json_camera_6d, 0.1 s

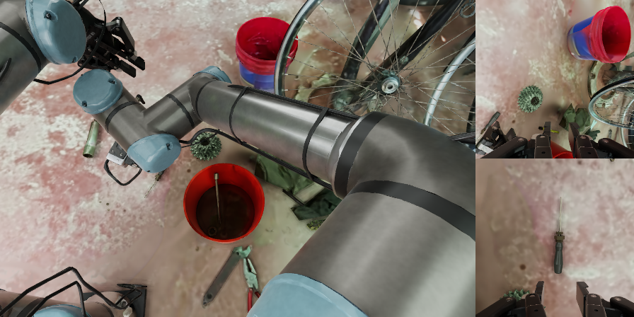R -215 -24 733, 5 28 96, -90 -40 16, 41. L -220 -196 570, 55 30 78, 82 -38 -43, 25. Camera 765, 2 -42 -91
{"right": {"position": [-0.215, -0.024, 0.733], "rotation": [-0.430, 0.872, -0.235, -0.901, -0.401, 0.165], "gripper": 0.041}, "left": {"position": [-0.220, -0.196, 0.570], "rotation": [-0.169, -0.875, 0.453, 0.817, -0.382, -0.432], "gripper": 0.025}}

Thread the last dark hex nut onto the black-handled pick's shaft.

{"right": {"position": [-0.215, -0.024, 0.733], "rotation": [-0.430, 0.872, -0.234, -0.901, -0.401, 0.163], "gripper": 0.042}, "left": {"position": [-0.220, -0.195, 0.570], "rotation": [-0.170, -0.875, 0.453, 0.817, -0.382, -0.432], "gripper": 0.025}}
